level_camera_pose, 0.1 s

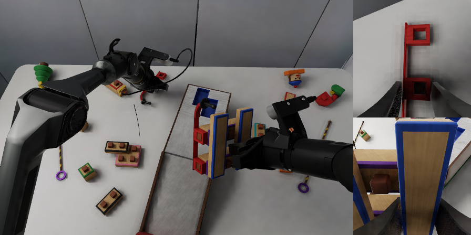R 131 461 259, -51 69 52, 85 31 43, 31. L -89 644 592, 21 87 44, 92 -3 -38, 31. Camera 665, 0 81 58, 100 0 0
R533615315449569552585531543031 L478661398521587544592497462031

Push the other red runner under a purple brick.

R533615315449569551585531543018 L478660398521587544592497462017
